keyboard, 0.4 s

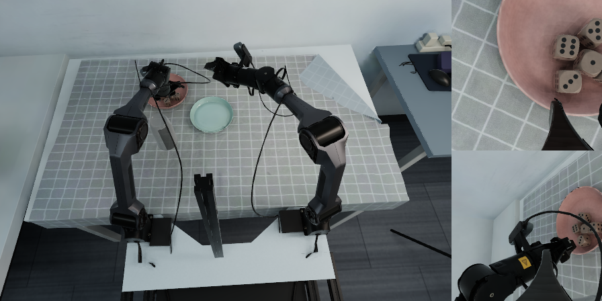R -59 684 662, -77 37 53, 46 89 5, 47. L -268 848 685, -17 94 30, 91 3 42, 34. Camera 937, -2 89 46, 100 2 0

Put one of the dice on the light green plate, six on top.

R> x1 L> f5 w1 e1 x1
